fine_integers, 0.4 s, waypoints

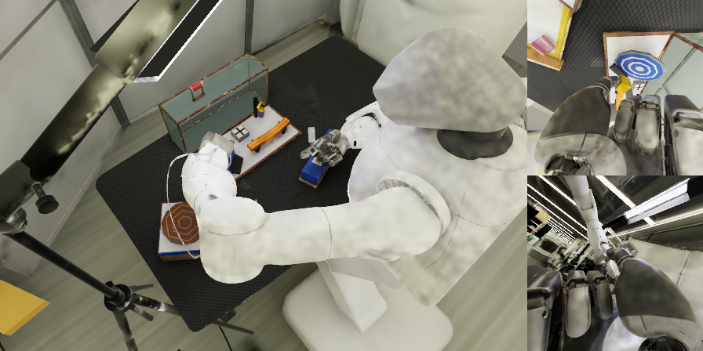R 311 71 207, -21 72 66, -12 -69 71, 21, tips -38 -83 197, -37 -111 197, -18 -77 99, 1 -78 93, 19 -85 82. L 497 259 128, 29 -5 -96, 72 -65 25, 22, tips -45 82 195, -44 113 196, -21 74 101, -1 77 95, 18 83 84. Camera -48 557 1043, 40 -33 -86, -64 -76 0
31072,7149,20673,-3708,12188,28395,2055,-3823,-8312,19664,-3654,-11051,19740,-1844,-7687,9944,126,-7830,9313,1904,-8479,8184,49675,25910,12759,26817,12265,3649,2204,-4517,8215,19502,-4425,11292,19622,-2093,7403,10121,-96,7662,9468,1754,8302,8350

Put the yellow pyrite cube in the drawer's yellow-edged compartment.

31071,7163,20669,-3722,12186,28401,0,-3845,-8272,19684,-3654,-11051,19739,-1844,-7689,9943,127,-7829,9315,1904,-8480,8184,43758,30587,8553,27508,12181,3289,0,-4515,8216,19501,-4417,11272,19614,-2093,7403,10121,-98,7666,9464,1754,8303,8350
